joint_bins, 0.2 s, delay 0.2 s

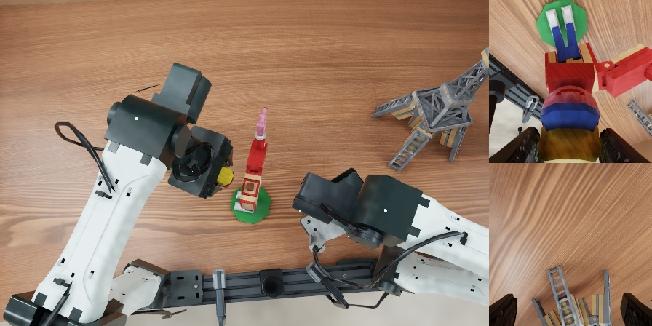R joints 61 65 61 -87 25 -58, 137 -153 178, 36 -20 -91, 84 49 22, 68. L joints -26 78 82 -86 23 -88, 183 84 244, -4 -39 -92, 88 -46 16, 33. Camera -4 50 883, 31 -1 -95, -7 -100 -1

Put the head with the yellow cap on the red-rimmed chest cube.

128 128 128 128 128 128 182 120 132 134 130 133 108 45
